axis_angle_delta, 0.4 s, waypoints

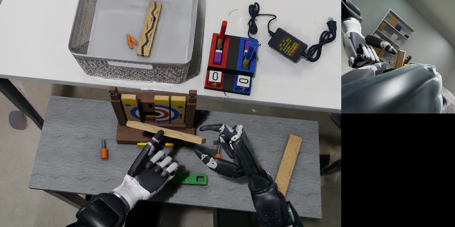R 380 8 136, 3 97 24, 77 -17 61, 38, tips -29 81 168, -31 140 177, -32 98 117, -51 101 113, -69 103 108. L 393 81 126, 78 -43 46, 34 -32 -88, 32, tips -12 95 169, -14 146 179, 0 104 118, 20 108 119, 38 109 119. Camera 150 50 875, 36 3 -93, 8 -100 0

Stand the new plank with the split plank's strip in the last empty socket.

right position: 0.1 0.2 0.1; rotation: -0.88 -0.19 -0.43 0.7; gripper: 0.0; thumb: 0.0 0.9 -0.3; index: 0.0 -1.1 -0.3
left position: 0.0 0.0 0.0; rotation: -0.79 0.59 0.16 0.1; gripper: 0.0; thumb: 0.0 0.0 0.0; index: 0.0 0.0 0.0; ring: 0.0 0.0 0.0
